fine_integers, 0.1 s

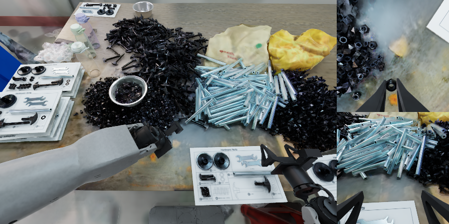R 441 -288 131, 92 -2 -39, -3 -100 -1, 89. L 476 137 64, 17 -25 -95, -83 -55 0, 16. Camera 324 124 640, 47 -1 -88, -1 -100 1
44074,-28768,13094,26172,-434,17241,8903,47649,13680,6357,26219,-14055,4027,1571

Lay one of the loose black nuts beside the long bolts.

44097,-30739,13398,26248,-416,17236,8903,46062,10439,6653,25491,-15152,3896,893
